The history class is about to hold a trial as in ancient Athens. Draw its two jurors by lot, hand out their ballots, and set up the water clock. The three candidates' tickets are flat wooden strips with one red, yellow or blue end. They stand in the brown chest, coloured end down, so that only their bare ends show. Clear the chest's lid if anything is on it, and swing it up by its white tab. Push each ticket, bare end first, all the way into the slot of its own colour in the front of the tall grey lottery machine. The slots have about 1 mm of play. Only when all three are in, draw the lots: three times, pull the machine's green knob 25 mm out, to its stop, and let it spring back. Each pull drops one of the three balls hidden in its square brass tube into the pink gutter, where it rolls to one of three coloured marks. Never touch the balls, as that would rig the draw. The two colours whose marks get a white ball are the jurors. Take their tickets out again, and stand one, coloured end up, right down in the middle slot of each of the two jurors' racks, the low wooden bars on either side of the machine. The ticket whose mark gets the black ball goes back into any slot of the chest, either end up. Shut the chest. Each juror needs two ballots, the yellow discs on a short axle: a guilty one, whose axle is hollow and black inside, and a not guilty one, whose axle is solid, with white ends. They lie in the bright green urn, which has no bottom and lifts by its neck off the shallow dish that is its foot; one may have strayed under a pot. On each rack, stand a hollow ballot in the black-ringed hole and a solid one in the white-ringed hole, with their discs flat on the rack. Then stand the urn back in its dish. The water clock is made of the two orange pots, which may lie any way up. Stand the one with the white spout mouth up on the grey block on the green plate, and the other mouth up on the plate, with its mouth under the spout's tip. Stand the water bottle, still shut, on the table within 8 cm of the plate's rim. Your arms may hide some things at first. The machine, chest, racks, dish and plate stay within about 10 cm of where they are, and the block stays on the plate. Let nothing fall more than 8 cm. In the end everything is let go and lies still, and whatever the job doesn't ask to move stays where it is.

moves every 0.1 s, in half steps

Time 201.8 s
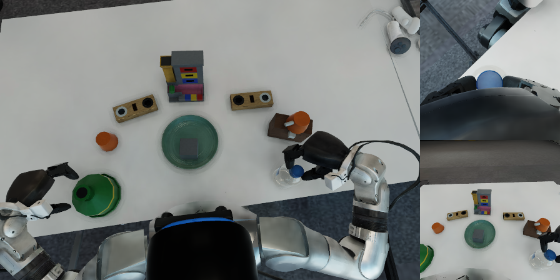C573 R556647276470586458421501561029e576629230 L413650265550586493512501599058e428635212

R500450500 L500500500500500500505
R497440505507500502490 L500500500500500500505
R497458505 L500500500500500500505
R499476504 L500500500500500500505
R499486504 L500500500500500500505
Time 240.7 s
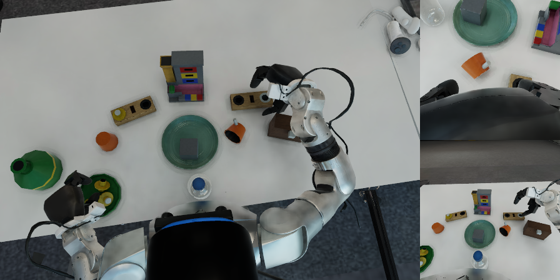C573 R533641324445582482470501595071e569627269 L420661266524585547454467582028e448638196

R500500500500500500505 L470508421522444449500
R500500500500500500505 L467520424520442448500
R500500500500500500505 L464538439519442450500
R500500500500500500505 L463552449517444451500
R500500500500500500505 L474538469511464468500
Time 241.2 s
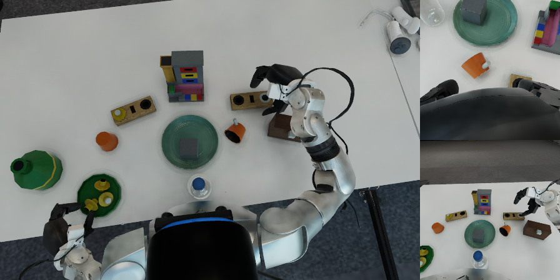C573 R533641324445582482470501595071e569627269 L415668253531566569418482554028e459639194

R500500500500500500505 L485518483503482487500
R500500500500500500505 L494502491500494498500
R500500500500500500505 L495498495
R500500500500500500505 L495498495
R500500500500500500505 L495498495
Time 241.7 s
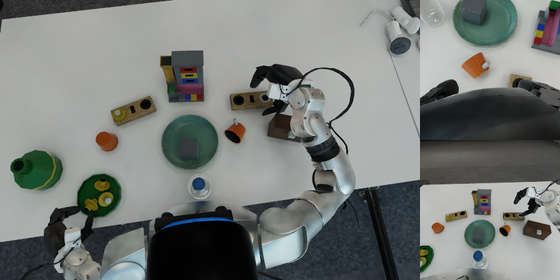C573 R533641324445582482470501595071e569627269 L413670251531562572413488548028e459640194

R500500500500500500505 L497498497
R500500500500500500505 L497498497
R500500500500500500505
R500500500500500500505
R500500500500500500505
R500500500500500500505
R500500500500500500505 L504508507
R500500500500500500505 L506516515499498502500
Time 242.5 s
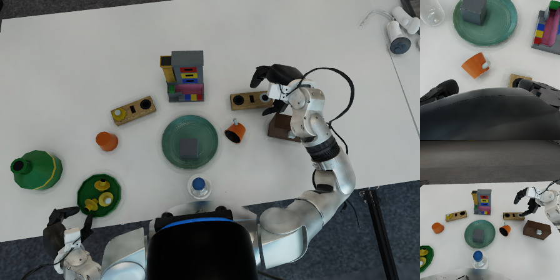C573 R533641324445582482470501595071e569627269 L413670251529563572412487546028e459640195

R500500500500500500505 L509522520
R500500500500500500505 L510524522
R500500500500500500505 L506516515
R500500500500500500505 L504510507
R500500500500500500505 L503506503
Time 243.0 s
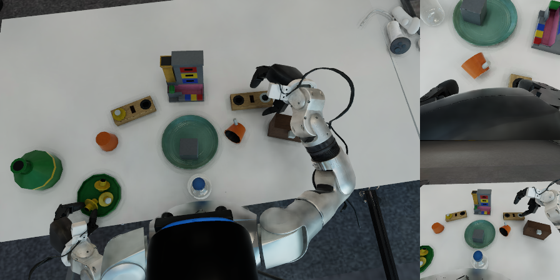C573 R533641324445582482470501595071e569627269 L414673254528564572412486546028e459642196

R500500500500500500505 L503504503
R500500500500500500505 L501502504500500500479
R500500500500500500505 L501502504500500500479
R500500500500500500505 L500502502500500500485
R500500500500500500505 L502502501500500500495
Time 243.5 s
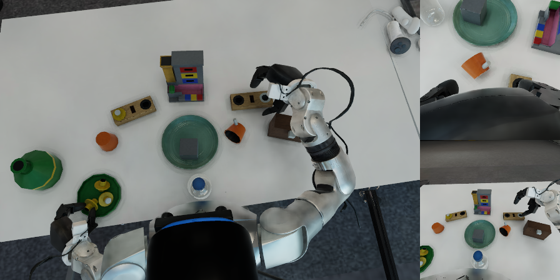C573 R533641324445582482470501595071e569627269 L414674254528564572412486546017e459642196

R500500500500500500505 L502502501500500500495
R500500500500500500505 L502500501500500500495
R500500500500500500505 L502480501500500498504
R500500500500500500505 L502460500
L500444500
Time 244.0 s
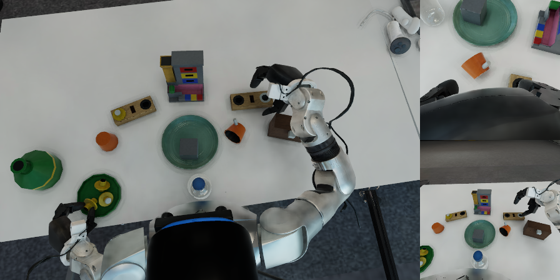C573 R533641324445582482470501595071e569627269 L414671255528564572412487546017e459642196

L498440499
L498460500
L498480499
L500494498
L500496498
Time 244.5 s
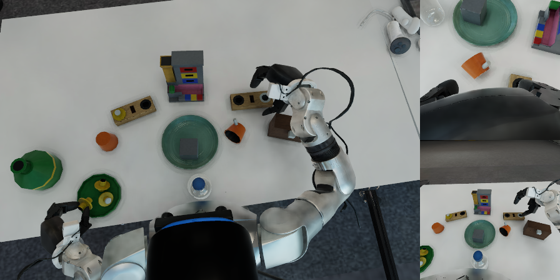C573 R533641324445582482470501595071e569627269 L414664255528564572412487546017e458641195

L500496498
L500496498
hold
hold
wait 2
L512480530505516503500
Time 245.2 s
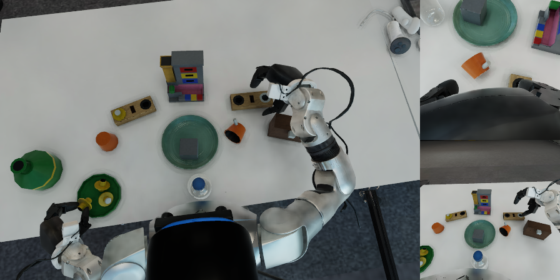C573 R533641324445582482470501595071e569627269 L414663255528564572413487547017e457640196

L525462560509532504500
L538454585510548508500
L544458594509554510500
L551470605506564517500
L552478611506568523500
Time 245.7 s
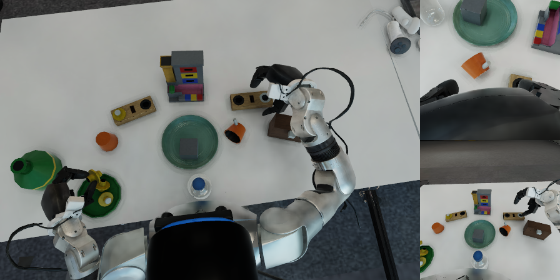C573 R533641324445582482470501595071e569627269 L423654275550563560440475576017e443642203

L550488609502570534500
L547494608499568539500
L546502604497566546500
L543506601496562548500
L540510595495558555500
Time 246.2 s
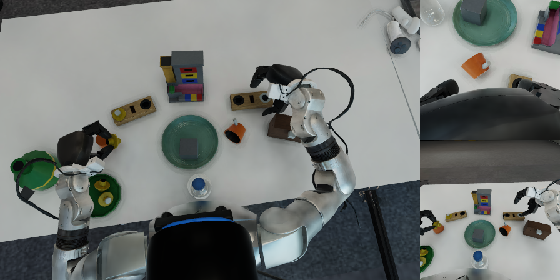C573 R533641324445582482470501595071e569627269 L433651297552578535491464593017e427640221

L540512593494554559500
L537516590492550566500
L534520588493546570500
L532526587492540574500
L530528587492536576500
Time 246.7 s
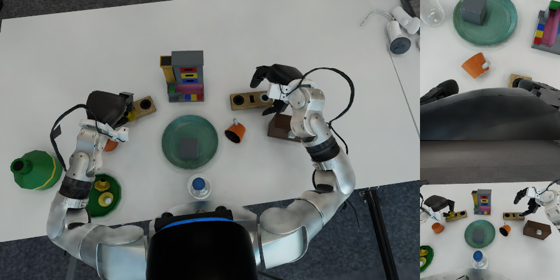C573 R533641324445582482470501595071e569627269 L443653320515598516547479586017e424634249

L529538585493530580500
L526544586494524582500
L517552570496516569500
L505554554499512554500
L496528534504506532500
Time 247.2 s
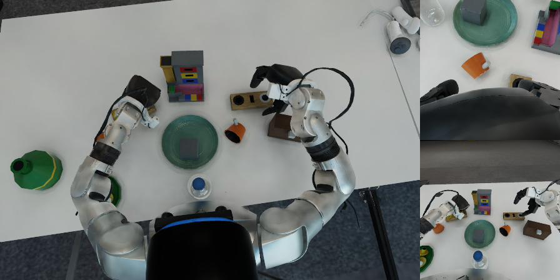C573 R533641324445582482470501595071e569627269 L449666333473596511564509576017e434633266

L494498524506502517500
L497486513504500507500
L499486511
L499484511
L499484511
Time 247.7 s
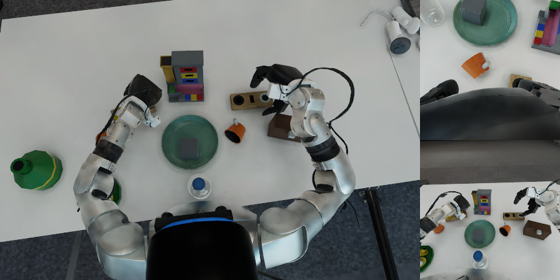C573 R533641324445582482470501595071e569627269 L449667335467594512564513576017e435633268

L500486510
L502486510
L501490506
L503494503
L503494503
L500496502
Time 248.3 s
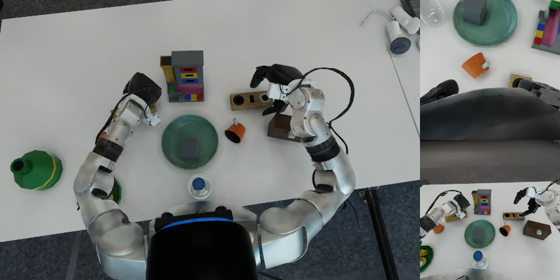C573 R533641324445582482470501595071e569627269 L449666336466593513564513576017e436632268

hold
hold
hold
hold
L495500495501496498500
L491502490501494498500
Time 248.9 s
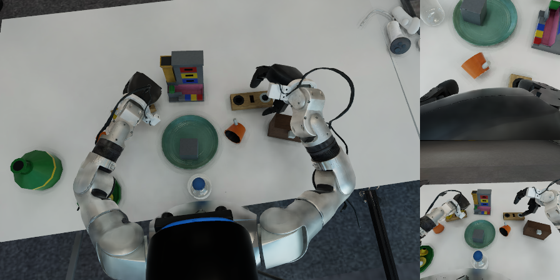C573 R533641324445582482470501595071e569627269 L449665336467593514564511576017e435632268

L491504490501494498500
L496510493
L499514496
L501516496
L505518495
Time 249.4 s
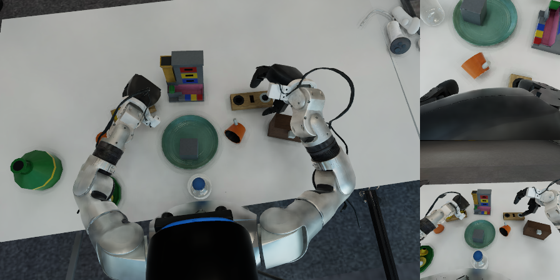C573 R533641324445582482470501595071e569627269 L448666335467593514563510577017e435633267

L506520492
L511518493
L513514493
L506516492491500490500
L499516494486500479500
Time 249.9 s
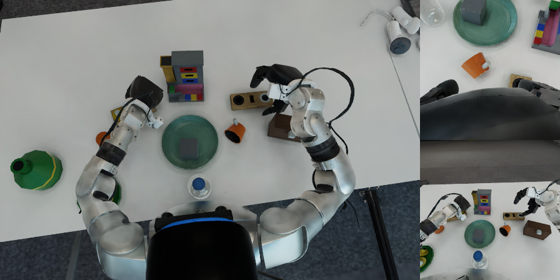C573 R533641324445582482470501595071e569627269 L450667335470594515563508577017e436634267

L493516496481500466500
L488516495480500462500
L488518495480500460500
L486520495480500462500
L488522495486498475500
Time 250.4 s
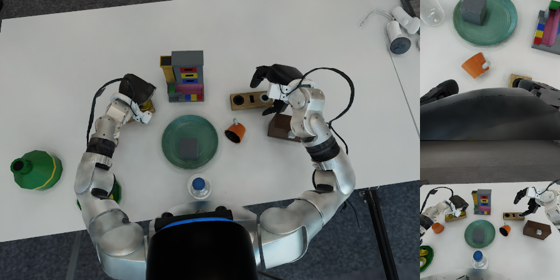C573 R533641324445582482470501595071e569627269 L448669335493600505564501577017e436632269

L495522495493498487500
L499518496
L501512496
L501510496
L501510496
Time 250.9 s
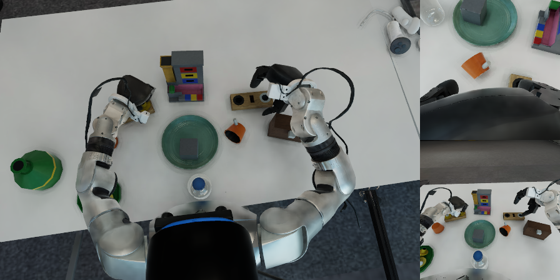C573 R533641324445582482470501595071e569627269 L447671335499600503563499578017e437632269

L501508496
L501508496
L503508495
L501508496
L500500500500500500500
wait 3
L500500500500500500521
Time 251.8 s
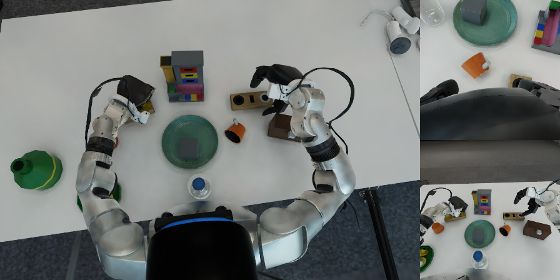C573 R533641324445582482470501595071e569627269 L447671335498600503563498577017e437632269

L500500500500500500521
L500500500500500500514
L500498500500500500510
L500498500500500500508
L500498500500500500507
